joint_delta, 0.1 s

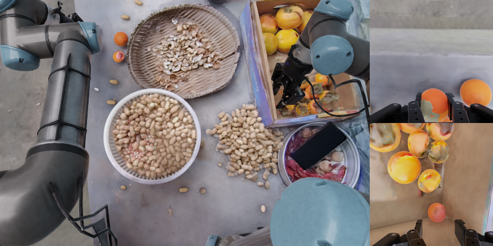R joints 63 -64 90 -87 -94 -117, 494 -333 96, -48 16 -87, -88 -6 47, 52. L joints 90 -43 70 -117 -114 91, 761 237 39, 1 -40 -91, 100 0 1, 38. Camera 354 39 884, 13 -9 -99, -13 -99 7

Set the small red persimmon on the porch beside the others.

R498498516485498498499 L501506503494501500462
